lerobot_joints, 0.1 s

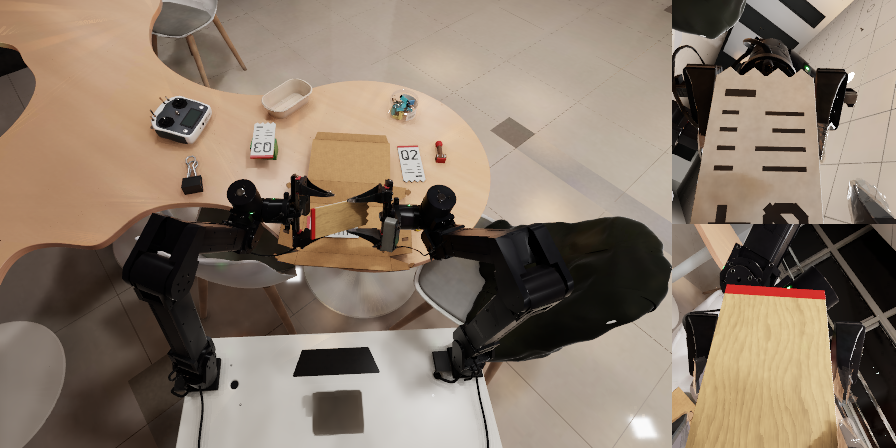R joints 17 91 35 60 -70 -54, 285 -51 213, 5 100 2, 55 -4 83, 70. L joints -23 103 46 68 77 -132, 290 5 214, -14 -99 5, 55 -4 83, 88. Camera -145 12 875, 53 -3 -85, -5 -100 1
{"right_j1.pos": 16.7, "right_j2.pos": 90.7, "right_j3.pos": 35.5, "right_j4.pos": 60.3, "right_j5.pos": -70.1, "right_j6.pos": -54.1, "right_grip.pos": 79, "left_j1.pos": -23.4, "left_j2.pos": 102.7, "left_j3.pos": 46.4, "left_j4.pos": 68.2, "left_j5.pos": 76.5, "left_j6.pos": -132.2, "left_grip.pos": 100}

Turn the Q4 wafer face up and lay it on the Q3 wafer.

{"right_j1.pos": 16.7, "right_j2.pos": 90.7, "right_j3.pos": 35.5, "right_j4.pos": 60.3, "right_j5.pos": -70.1, "right_j6.pos": -54.1, "right_grip.pos": 72, "left_j1.pos": -24.7, "left_j2.pos": 99.9, "left_j3.pos": 45.8, "left_j4.pos": 62.8, "left_j5.pos": 75.1, "left_j6.pos": -128.6, "left_grip.pos": 100}
